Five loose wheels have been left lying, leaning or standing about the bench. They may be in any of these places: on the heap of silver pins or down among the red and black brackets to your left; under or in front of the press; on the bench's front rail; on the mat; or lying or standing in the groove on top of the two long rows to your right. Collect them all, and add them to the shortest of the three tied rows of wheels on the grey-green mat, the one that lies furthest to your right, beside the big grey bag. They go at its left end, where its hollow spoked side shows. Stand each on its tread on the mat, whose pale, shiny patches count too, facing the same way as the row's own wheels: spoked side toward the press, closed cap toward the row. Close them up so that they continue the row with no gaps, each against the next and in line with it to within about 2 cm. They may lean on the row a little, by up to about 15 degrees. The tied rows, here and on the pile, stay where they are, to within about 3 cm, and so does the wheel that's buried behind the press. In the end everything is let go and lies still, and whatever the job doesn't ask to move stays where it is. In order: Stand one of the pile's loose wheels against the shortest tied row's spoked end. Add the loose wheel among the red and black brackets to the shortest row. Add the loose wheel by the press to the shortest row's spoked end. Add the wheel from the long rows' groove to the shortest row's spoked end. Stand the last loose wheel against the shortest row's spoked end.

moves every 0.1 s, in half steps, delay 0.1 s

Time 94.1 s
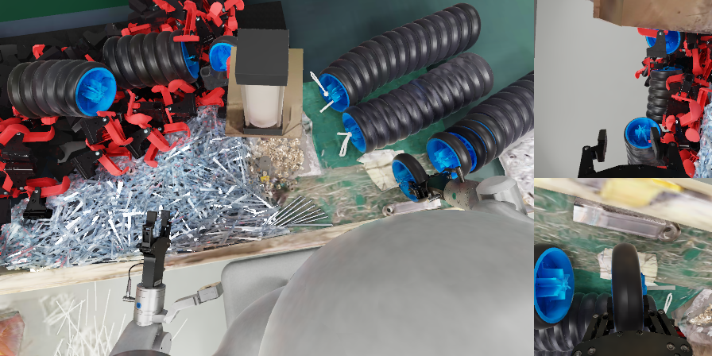C575 R587708304492592539411511456031e643623222 L444684281509476597516596523052e429640167

R522474528502488474490e496520530
R508482521501492486490e498512520
R501492510500496494490e499504510
R500498504
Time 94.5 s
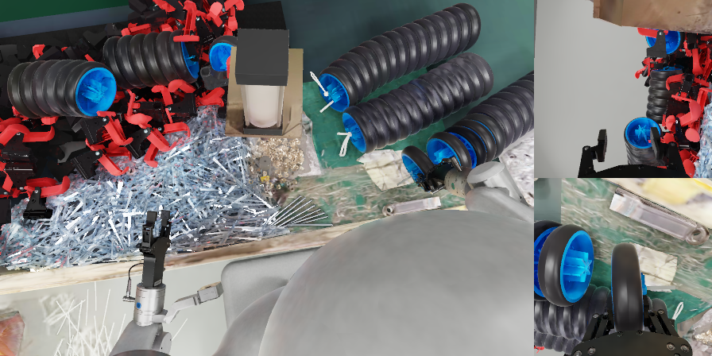C575 R591704309503592539417524450031e643627227 L444684281509476597516596523052e429640167

hold
hold
hold
R514508505502500502490
R525514510506498502490
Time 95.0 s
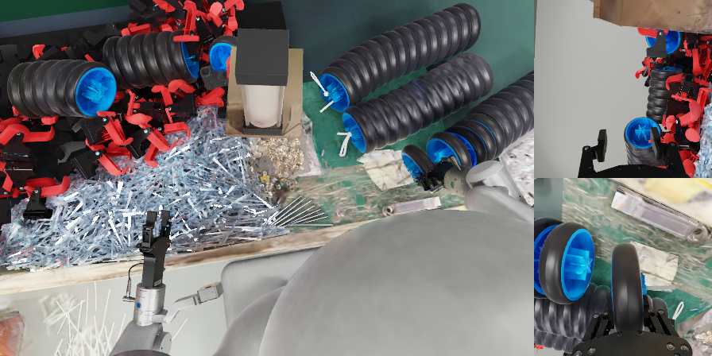C575 R591704309503592540417524450031e643626228 L444684281509476597516596523052e429640167

R541522511506498500490e521434512
R544528507502498502490e517442511
R542526507
R534524507500500500490
